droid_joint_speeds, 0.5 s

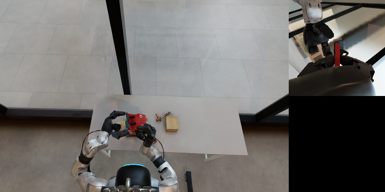R joints -20 -12 37 12 -30 -32 -74, 280 -5 260, 38 81 46, 18 -55 82, 9, tips -19 82 125, -19 96 121, -51 43 53. L joints -28 43 -7 -31 -78 49 42, 305 53 280, 20 -98 10, 98 19 -7, 92, tips 23 22 126, 24 125 126, 47 33 51. Camera 31 -30 1110, 45 -1 -89, 0 -100 2

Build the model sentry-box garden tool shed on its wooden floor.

[0.00, 0.00, 0.00, 0.00, 0.00, 0.00, 0.00, 1.00, 0.000, 0.000, 0.000, 0.000, 0.000, 0.000, 0.000, 0.000, 0.000, -0.13, -0.09, -0.09, 0.04, -0.02, 0.04, 0.13, 0.00, 0.000, 0.000, 0.000, 0.000, 0.000, 0.000, 0.000, 0.000, 0.000]
